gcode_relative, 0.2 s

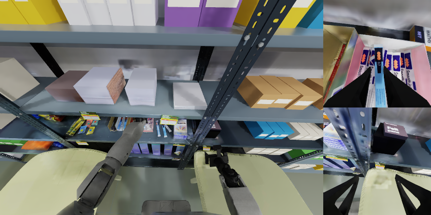R 413 -296 114, 79 -8 -61, 2 -99 16, 89. L 752 234 45, 67 8 -73, 11 -99 0, 30. Base. Camera 157 60 842, 69 -1 -73, 0 -100 1

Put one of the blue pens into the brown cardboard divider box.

T1 G91 G1 X0.0 Y0.0 Z0.0 A0.0 B0.0 C0.0 S90.0
T2 G91 G1 X-9.1 Y-10.0 Z1.2 A-0.1 B1.3 C-0.4 S31.0
